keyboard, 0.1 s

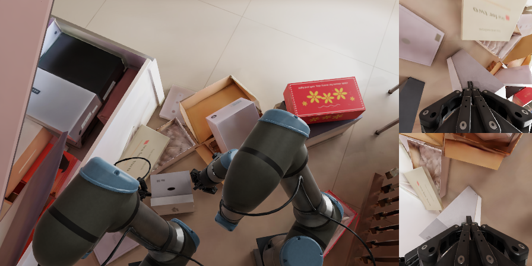R -13 1321 271, -41 91 -11, 75 27 -61, 0. L -208 1324 243, 52 85 12, 36 -34 87, 0. Camera 1579, 0 93 36, 100 0 0

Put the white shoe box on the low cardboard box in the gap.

R> a2 r2 x1 L> d1 s1
